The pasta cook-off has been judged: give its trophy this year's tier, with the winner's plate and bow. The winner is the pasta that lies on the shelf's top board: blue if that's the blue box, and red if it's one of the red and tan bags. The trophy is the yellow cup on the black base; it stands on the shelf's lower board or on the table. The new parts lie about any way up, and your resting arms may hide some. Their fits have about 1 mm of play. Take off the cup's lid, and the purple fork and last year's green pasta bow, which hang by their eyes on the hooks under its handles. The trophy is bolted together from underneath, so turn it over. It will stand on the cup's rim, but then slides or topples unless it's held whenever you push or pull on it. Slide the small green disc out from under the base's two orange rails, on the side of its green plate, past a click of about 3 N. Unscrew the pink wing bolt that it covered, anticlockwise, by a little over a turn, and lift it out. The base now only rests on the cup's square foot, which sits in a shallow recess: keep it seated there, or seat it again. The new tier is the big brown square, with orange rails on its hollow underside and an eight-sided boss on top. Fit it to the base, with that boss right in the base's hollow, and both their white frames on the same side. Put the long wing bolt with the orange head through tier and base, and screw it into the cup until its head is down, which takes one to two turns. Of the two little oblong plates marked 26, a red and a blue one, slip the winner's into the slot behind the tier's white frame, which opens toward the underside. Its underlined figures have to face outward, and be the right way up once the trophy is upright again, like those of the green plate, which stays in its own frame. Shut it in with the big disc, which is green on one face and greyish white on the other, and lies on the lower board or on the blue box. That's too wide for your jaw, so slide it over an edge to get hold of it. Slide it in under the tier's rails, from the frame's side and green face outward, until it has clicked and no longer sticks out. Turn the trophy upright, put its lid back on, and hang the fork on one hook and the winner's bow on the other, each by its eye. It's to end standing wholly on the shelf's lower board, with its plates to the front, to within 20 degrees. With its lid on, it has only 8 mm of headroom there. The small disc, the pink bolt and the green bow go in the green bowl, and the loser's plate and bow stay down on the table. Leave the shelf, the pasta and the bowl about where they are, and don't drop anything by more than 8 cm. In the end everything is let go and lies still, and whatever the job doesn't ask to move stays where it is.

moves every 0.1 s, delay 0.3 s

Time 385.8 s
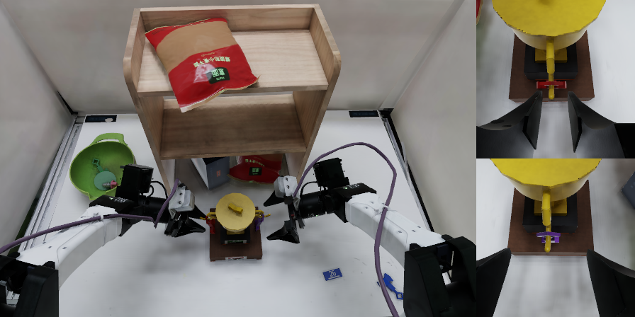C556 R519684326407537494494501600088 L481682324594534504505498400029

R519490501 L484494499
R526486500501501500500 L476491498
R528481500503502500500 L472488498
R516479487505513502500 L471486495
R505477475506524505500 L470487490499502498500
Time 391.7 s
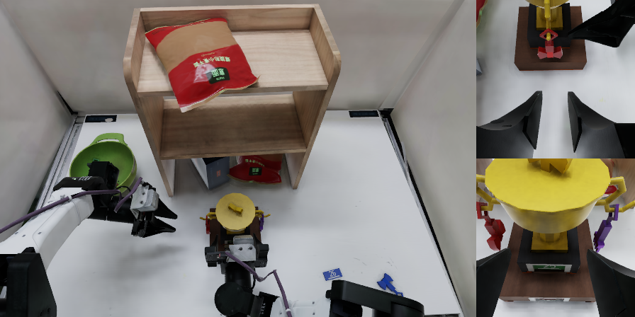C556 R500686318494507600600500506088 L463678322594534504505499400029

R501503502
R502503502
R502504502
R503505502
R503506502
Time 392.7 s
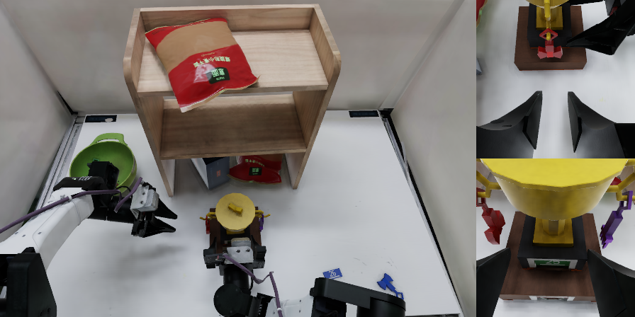C556 R499690319493507600600499507088 L463678322594535504505499400029

R504507502
R504510502
R505510502
R505509502
R505506502
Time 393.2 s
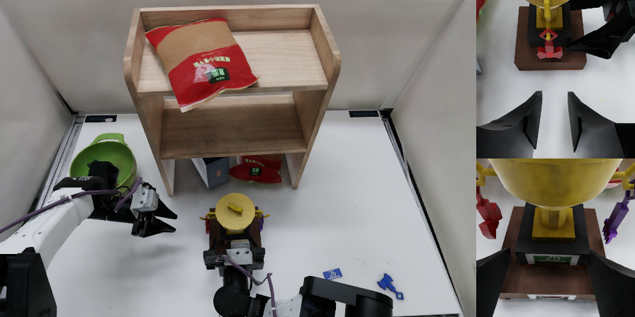C556 R498694319493507600600499507089 L463678322594535504505499400029

R505503502
R505501502
R505501502
R505501502
R505502501
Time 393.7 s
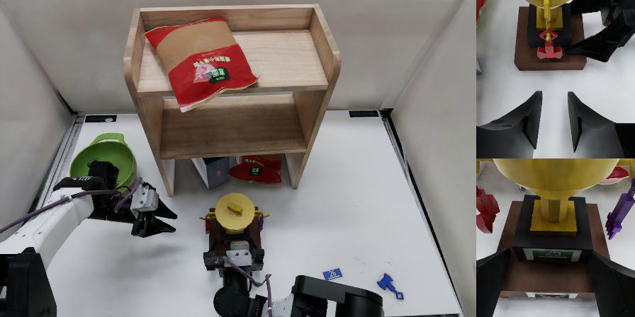C556 R498696319493506600600499507089 L463678322594535504505499400029

R504502501
R502501500
hold
hold
hold
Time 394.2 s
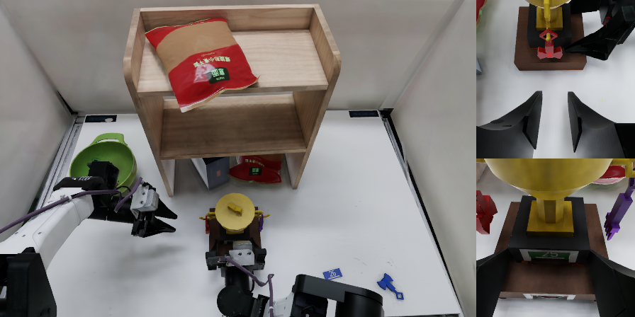C556 R499696319492506600600501508089 L463678322594535504505499400029

R501500500500501499460
R501500500500501499460
R501500500500500499460
R500500500500500499460
R500500500500500499460
hold
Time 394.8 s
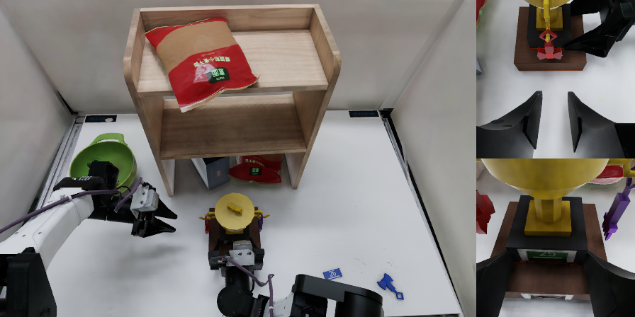C556 R499696319493506600600500507078 L463678322594535504505499400029

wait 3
R500491500
R500482500
R501473500
R502464501
R505451503502500502490
R507438506504500506490
R510428508505500509490
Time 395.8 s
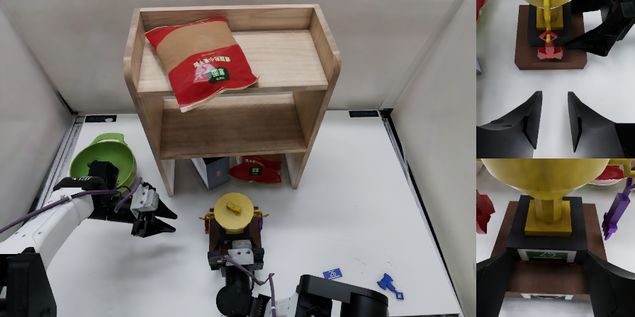C556 R500694319493508599600494508078 L463678322594535504505499400029

R512423509506500511490
R513424508506500510490
R513427508506499509490
R513428508507498508490
R512426509507498509490
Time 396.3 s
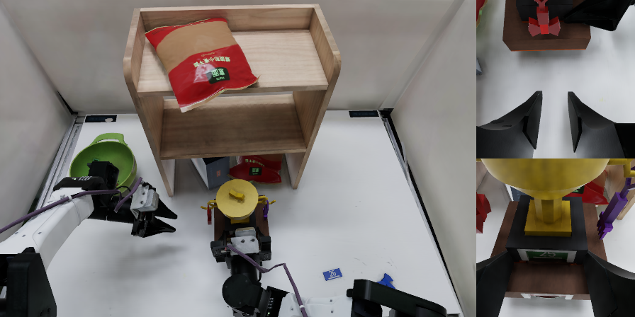C556 R504677321492507599599492508078 L463678322594535504505499400029

R512422509508498511490
R511417510509497512490
R512414510510497513490
R513413510510496513490
R514419510510496513490
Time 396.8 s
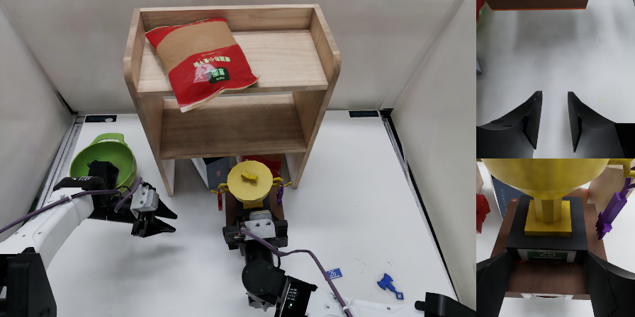C556 R512662324492506599599488509078 L463678322594535504505499400029

R514424509511496513490
R508438505510496513490
R502449502509496513490
R497455499509496514490
R495455499509497515490
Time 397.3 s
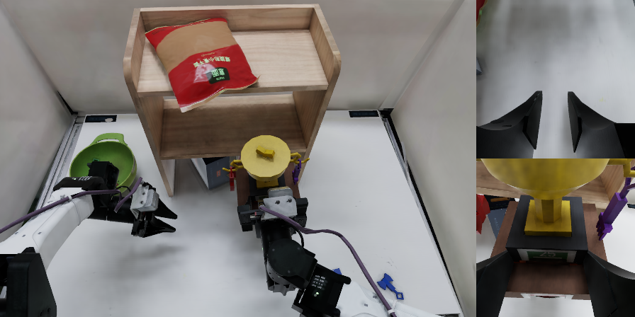C556 R519647329491503600599487509078 L463678322594535504505499400029

R497452499510498517490
R498451499510499517490
R498453499510499517490
R499461499509499515490
R499474500507499511490
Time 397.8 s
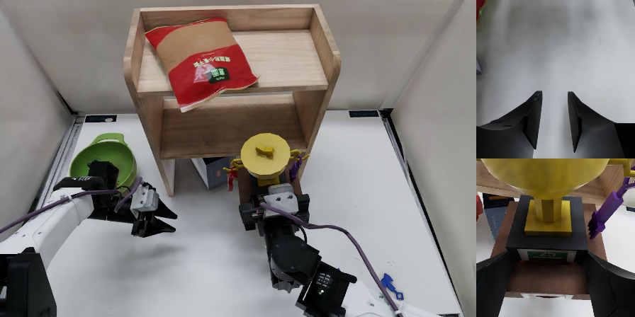C556 R518646329488504599598485512078 L463678322594535504505499400029

R498489501504500507490
R497498501501500503490
R498502501
R498504501
R498504501
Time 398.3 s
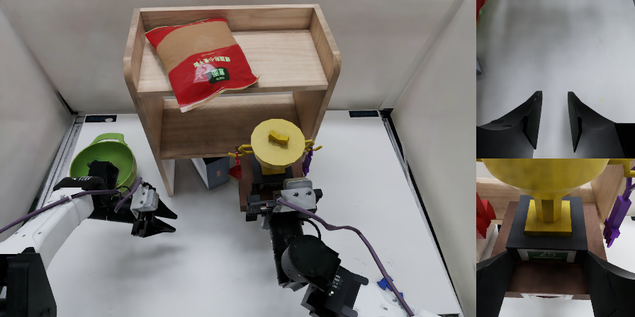C556 R518635328488494599599498512078 L463678322594535504505499400029

R498504501
R498504501
R498504501
R499503501
hold
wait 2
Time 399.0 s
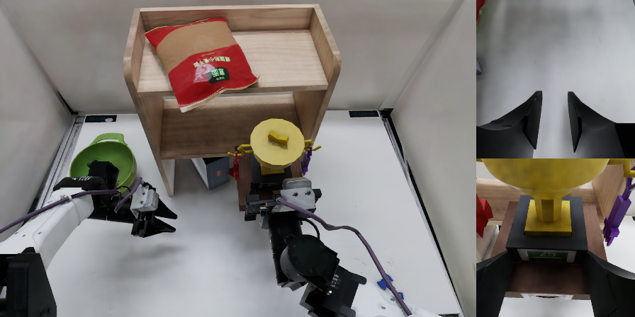C556 R518635329488494599599498512078 L463678322594535504505499400029

hold
R500500508
R499500515
R499501523
R497502525
R495502525
R493501524501497500490
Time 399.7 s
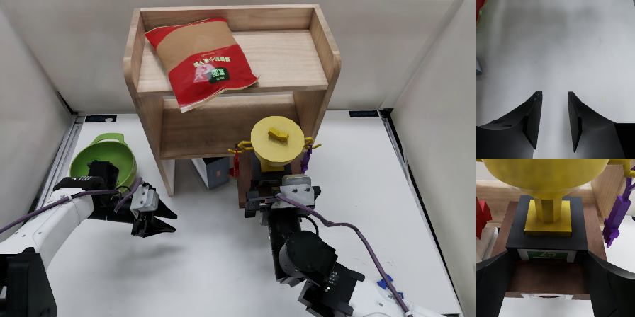C556 R518635332490495599600499510078 L463678322594535504505499400029

R493499523502496501490
R493497522502496501490
R495495515502497502490
R495491508503497503490
R496490502503497503490
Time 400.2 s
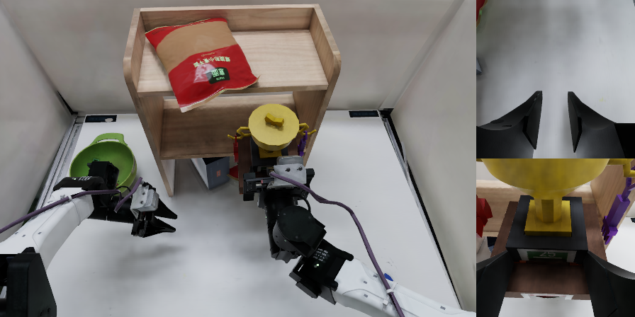C556 R518638342491497600599496509078 L463678322594535504505499400029

R497495503501498503490
R498498505498498503490
R498501507496499502490
R499505507495499501490
R499509505494499500490
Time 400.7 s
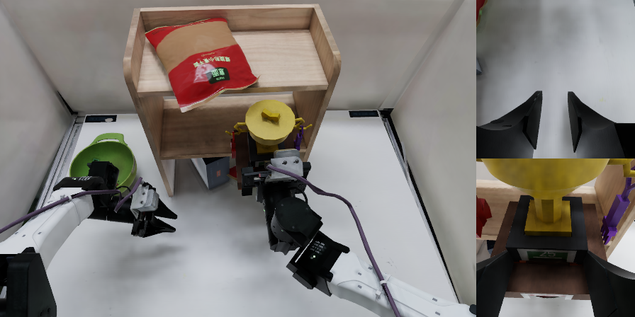C556 R517638344489497599599497511078 L463678322594535504505499400029

R499512505494499499490
R499512505493499499490
R499509505494499499490
R500506503496499500490
R501503501
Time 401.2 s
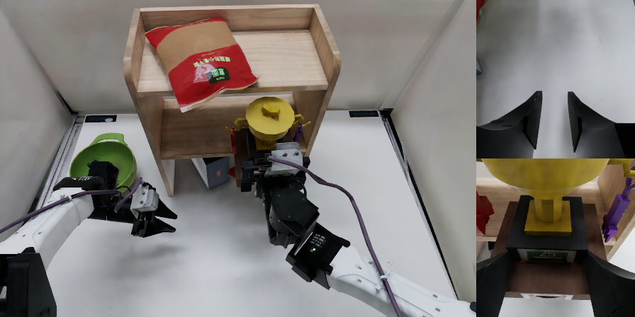C556 R516640346489503599599498511078 L463678322594535504505499400029

R501502501
hold
hold
hold
hold
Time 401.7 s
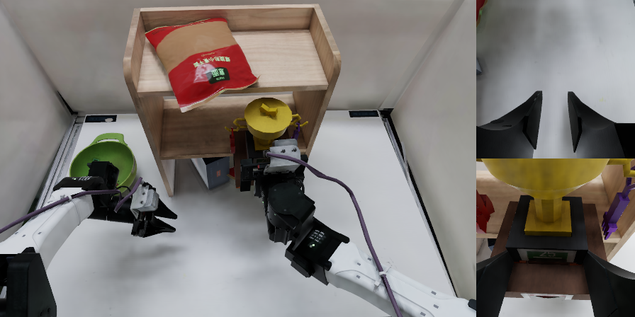C556 R516641347488506599599499512078 L463678322594535504505499400029

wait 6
R501501505
R500500510
R500500515
R498501518
R496501518
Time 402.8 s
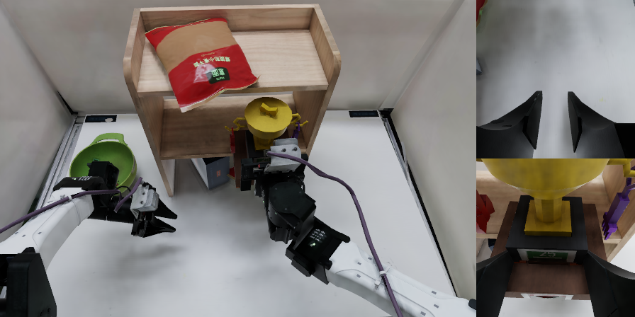C556 R516641348488506599599499512078 L463678322594535504505499400029

R496501518
R495501518
R495500518
R496501518
R496500518
